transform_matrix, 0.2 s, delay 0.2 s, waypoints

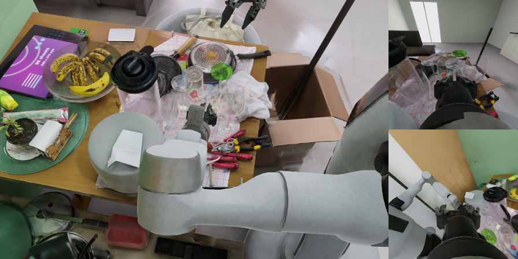R 444 -100 450, 2 91 -41, 83 -24 -50, 80. L 478 -51 144, 26 -82 -50, -95 -31 0, 12. Camera 178 520 1040, 27 -44 -85, -86 -52 0
right matrix: 0.558 0.830 0.016 0.444 0.329 -0.239 0.914 -0.100 0.762 -0.504 -0.406 0.450; gripper: 0.080
left matrix: 0.155 -0.952 0.265 0.478 -0.479 -0.307 -0.823 -0.051 0.864 0.001 -0.503 0.144; gripper: 0.012

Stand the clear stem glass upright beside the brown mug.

right matrix: 0.558 0.830 0.026 0.443 0.330 -0.250 0.910 -0.100 0.762 -0.499 -0.413 0.449; gripper: 0.079
left matrix: 0.146 -0.953 0.265 0.477 -0.479 -0.303 -0.824 -0.049 0.866 -0.007 -0.500 0.227; gripper: 0.000
